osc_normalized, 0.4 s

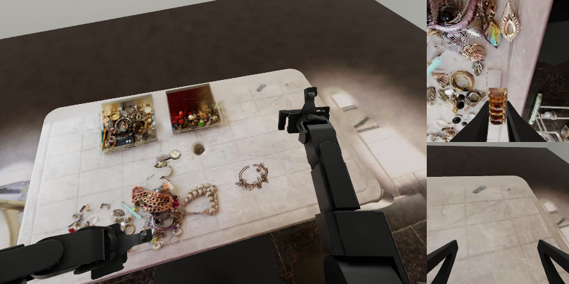R 616 -271 150, 86 -9 -50, -2 -99 15, 99. L 223 269 54, -1 1 -100, -96 -29 1, 20. Base. Camera 217 27 650, 50 -2 -87, -2 -100 1

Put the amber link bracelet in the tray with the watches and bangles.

[0.000, 0.000, 0.000, 0.000, 0.000, 0.000, -0.98, 0.184, 0.027, 0.081, -0.020, -0.034, 0.109, 0.71, 0.000, 0.000, 0.000]
